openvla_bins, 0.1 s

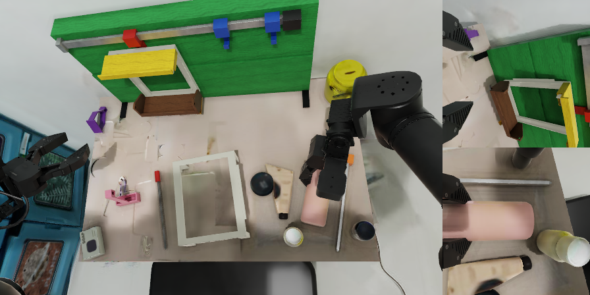R 251 94 782, 14 55 83, -94 -18 28, 43. L -374 -13 790, 48 -55 68, 87 37 -32, 75. Camera 829, -21 -32 -93

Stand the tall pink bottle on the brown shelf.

124 124 120 132 127 126 0 128 128 128 128 128 128 180
